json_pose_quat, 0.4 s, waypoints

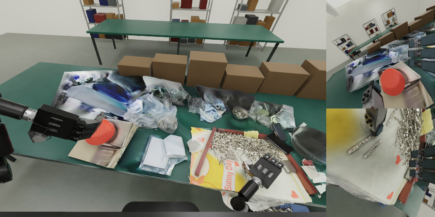R 396 -568 30, 6 -16 -99, 4 99 -15, 114, tips -113 -42 144, -163 -175 128, -137 -196 130, -109 -214 123. L 478 410 385, 90 30 -33, 31 -95 -2, 114, tips -112 41 144, -161 174 130, -136 197 129, -109 215 122. Base. Camera 42 0 884, 72 -1 -70, 0 -100 1
{"right": {"position": [0.396, -0.568, 0.030], "rotation": [0.031, 0.015, 0.996, -0.077], "gripper": 0.114, "thumb": [-0.113, -0.042, 0.144], "index": [-0.163, -0.175, 0.128], "middle": [-0.137, -0.196, 0.130], "ring": [-0.109, -0.214, 0.123]}, "left": {"position": [0.478, 0.410, 0.385], "rotation": [0.097, -0.807, -0.122, -0.569], "gripper": 0.114, "thumb": [-0.112, 0.041, 0.144], "index": [-0.161, 0.174, 0.130], "middle": [-0.136, 0.197, 0.129], "ring": [-0.109, 0.215, 0.122]}, "base": [0.000, 0.000, 0.000]}

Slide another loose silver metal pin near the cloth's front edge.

{"right": {"position": [0.460, -0.563, 0.054], "rotation": [0.030, 0.006, 0.997, -0.076], "thumb": [-0.113, -0.042, 0.143], "index": [-0.163, -0.175, 0.127]}, "left": {"rotation": [0.098, -0.807, -0.122, -0.570], "index": [-0.160, 0.174, 0.130]}}
